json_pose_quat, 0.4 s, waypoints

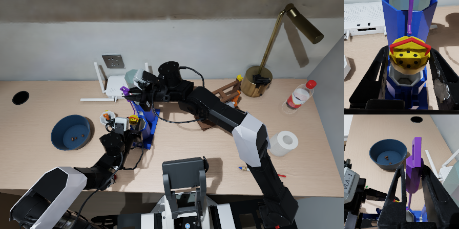R 382 140 307, 27 93 -23, 96 -28 1, 16. L 354 153 171, 92 -26 -30, -28 -96 0, 39. Camera 1 15 851, 47 -1 -88, -12 -99 -5
{"right": {"position": [0.382, 0.140, 0.307], "rotation": [0.371, -0.625, -0.474, -0.497], "gripper": 0.016}, "left": {"position": [0.354, 0.153, 0.171], "rotation": [0.082, 0.798, -0.114, 0.585], "gripper": 0.039}}

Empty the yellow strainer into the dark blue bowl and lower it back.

{"right": {"position": [0.383, 0.139, 0.307], "rotation": [0.372, -0.622, -0.476, -0.499], "gripper": 0.000}, "left": {"position": [0.360, 0.152, 0.169], "rotation": [0.081, 0.800, -0.114, 0.583], "gripper": 0.029}}
